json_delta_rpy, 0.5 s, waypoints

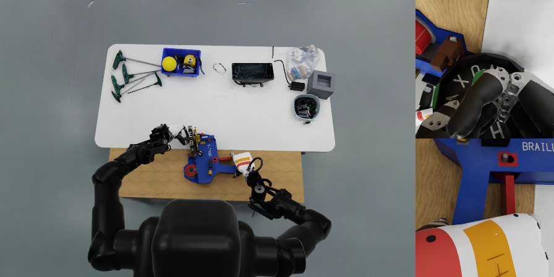R 346 -139 25, -1 51 -86, 99 15 7, 92, tips -41 99 188, -34 205 195, -46 125 145, -65 132 133, -87 137 128. L 452 79 70, -17 -68 -72, 93 14 -34, 29, tips 36 106 196, 39 170 208, 41 119 149, 61 124 139, 84 127 136. Camera 79 -25 1306, 29 1 -96, 4 -100 0

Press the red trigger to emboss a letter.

{"right": {"position": {"x": 0.0, "y": 0.2, "z": 0.1}, "rotation": {"roll": 0.0, "pitch": 0.0, "yaw": -0.1}, "grip": 0.99, "thumb": {"thumb_x": 0.0, "thumb_y": 0.4, "thumb_z": 0.0}, "index": {"index_x": -0.2, "index_y": -0.3, "index_z": 0.2}, "little": {"little_x": -0.1, "little_y": 0.0, "little_z": 0.1}}, "left": {"position": {"x": 0.5, "y": 0.0, "z": 0.4}, "rotation": {"roll": 0.1, "pitch": 0.0, "yaw": -0.8}, "grip": 0.54, "thumb": {"thumb_x": -0.7, "thumb_y": -8.2, "thumb_z": -0.2}, "index": {"index_x": -0.7, "index_y": 7.6, "index_z": -0.3}, "middle": {"middle_x": -0.1, "middle_y": 0.0, "middle_z": -0.2}}}
